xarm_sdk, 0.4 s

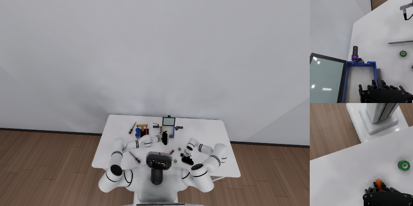R 219 -279 20, -5 -1 -100, 39 92 -2, 14. L 396 -115 150, 46 -54 -71, -82 5 -57, 17. Camera -102 11 1281, 63 -1 -78, -1 -100 0
right.set_servo_cartesian([219.4, -279.0, 20.0, -178.6, -2.2, 157.0])
right.set_gripper_position(199)
left.set_servo_cartesian([396.0, -115.4, 149.6, -141.1, -25.0, -112.2])
left.set_gripper_position(252)

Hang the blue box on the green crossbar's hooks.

right.set_servo_cartesian([217.0, -277.9, 14.1, -178.6, -2.4, 157.0])
right.set_gripper_position(0)
left.set_servo_cartesian([390.8, -106.1, 157.2, -141.2, -24.6, -111.9])
left.set_gripper_position(258)
